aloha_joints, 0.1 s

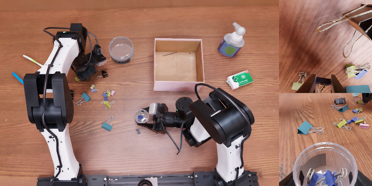R joints 29 121 20 74 -48 -20, 235 21 31, 17 94 -30, 98 -18 -1, 50. L joints -1 128 98 -64 -1 50, 407 242 34, -7 1 -100, -78 -62 5, 17. Camera 25 32 908, 33 0 -94, -3 -100 -1
[-0.021, 2.242, 1.710, -1.115, -0.015, 0.873, 0.19, 0.509, 2.112, 0.355, 1.294, -0.841, -0.343, 0.55]

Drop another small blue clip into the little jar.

[-0.039, 2.141, 1.684, -1.129, -0.006, 0.857, 0.12, 0.509, 2.112, 0.355, 1.294, -0.841, -0.343, 0.49]
